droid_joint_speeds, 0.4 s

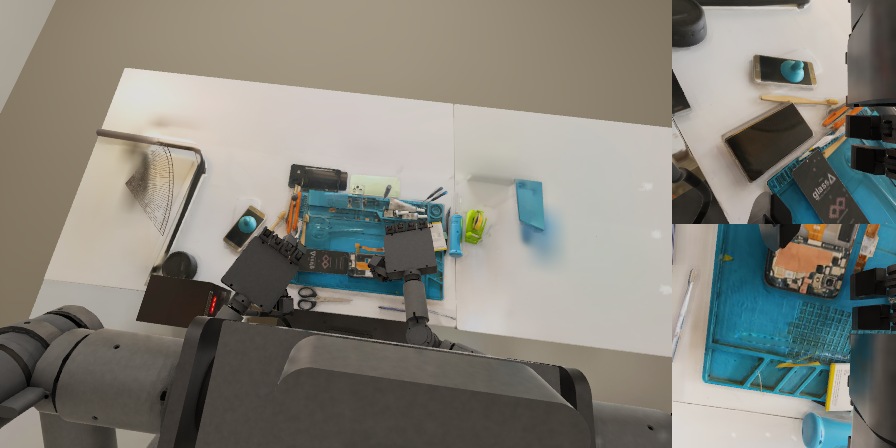R joints 97 -111 19 34 -81 -59 -82, 298 -103 35, -25 -23 -94, -81 58 8, 71, tips -107 -35 153, -138 -106 148, -121 -132 147, -51 -80 42, -35 -101 41. L joints -25 -99 -73 112 -141 -32 11, 209 220 151, 7 26 -96, 96 23 13, 76, tips -107 43 150, -142 125 146, -117 143 148, -47 84 40, -29 104 40. Camera 87 50 1035, 29 4 -96, 14 -99 0

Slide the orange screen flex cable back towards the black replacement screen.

[0.08, -0.06, 0.00, -0.12, 0.02, 0.03, 0.04, 0.57, 0.000, 0.000, 0.000, 0.000, 0.000, 0.000, 0.000, 0.000, 0.000, 0.000, 0.000, 0.000, 0.000, 0.000, 0.000, 0.00, 0.00, 0.00, 0.00, 0.00, 0.00, 0.00, 0.55, 0.000, 0.000, 0.000, 0.000, 0.000, 0.000, 0.000, 0.000, 0.000, 0.000, 0.000, 0.000, 0.000, 0.000, 0.000]
